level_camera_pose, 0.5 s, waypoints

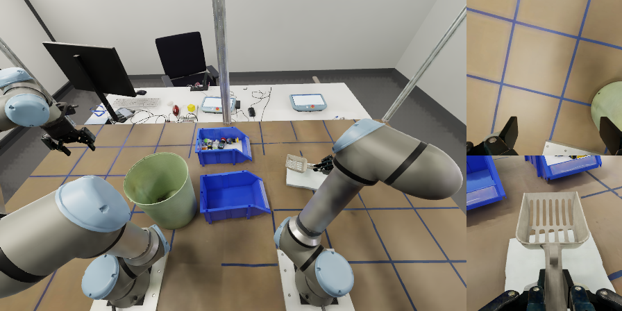R 427 822 607, -76 62 21, 31 5 95, 21. L -616 538 495, 0 100 0, 97 0 26, 88. Camera 917, -2 76 65, 100 3 0
R607706402424562521531505595021 L346635374500600500597500526088

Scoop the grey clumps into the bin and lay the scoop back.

R615712399423555533540501591000
